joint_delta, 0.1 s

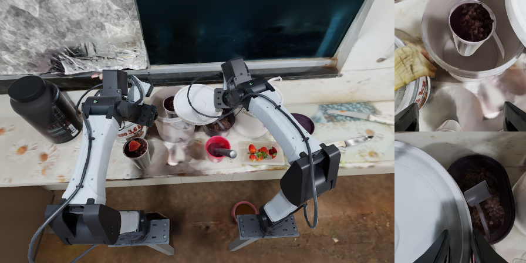R joints 20 92 89 -51 1 18, 395 -88 235, 57 19 -80, 9 -98 -17, 20. L joints -2 77 82 -59 12 16, 337 180 260, 56 -23 -80, -38 -92 0, 71. Camera -119 21 836, 54 -2 -84, -5 -100 -1

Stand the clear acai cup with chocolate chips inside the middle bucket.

R562575549558541561480 L521470470512535534489
